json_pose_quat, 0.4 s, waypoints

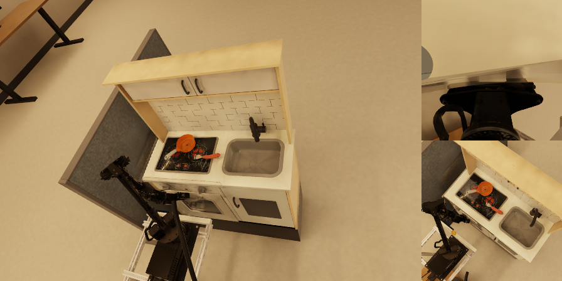R 189 84 -103, 35 -59 -72, -3 -78 62, 43. Camera -175 -510 890, 51 42 -75, 27 -91 -32
{"arm": {"position": [0.189, 0.084, -0.103], "rotation": [0.328, 0.927, 0.044, 0.174], "gripper": 0.043}}

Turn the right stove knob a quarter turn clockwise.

{"arm": {"position": [0.172, 0.035, -0.079], "rotation": [0.564, 0.817, 0.028, 0.120], "gripper": 0.056}}
